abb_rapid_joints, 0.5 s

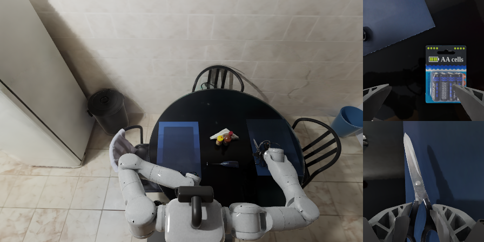R joints -72 -18 57 -85 86 43 -13, 464 -473 54, 49 -4 -87, -8 -100 0, 29. L joints 20 -64 11 -131 -140 3 88, 215 -12 86, 20 -8 -98, -37 -93 1, 79. Camera -139 45 1331, 56 1 -83, 2 -100 0
T_ROB_R: MoveAbsJ [-71.8,-17.7,56.7,-85.3,85.6,43.0,-12.6], vmax, fine, tool0;
T_ROB_R: g_MoveTo 28.6;
T_ROB_L: MoveAbsJ [20.3,-63.9,10.7,-131.5,-140.0,3.3,88.2], vmax, fine, tool0;
T_ROB_L: g_MoveTo 78.8;

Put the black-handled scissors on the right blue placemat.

T_ROB_R: MoveAbsJ [-66.9,-21.9,55.4,-76.0,80.3,44.5,-7.9], vmax, fine, tool0;
T_ROB_R: g_MoveTo 0.0;
T_ROB_L: MoveAbsJ [17.1,-72.3,15.2,-128.1,-142.8,-4.0,87.0], vmax, fine, tool0;
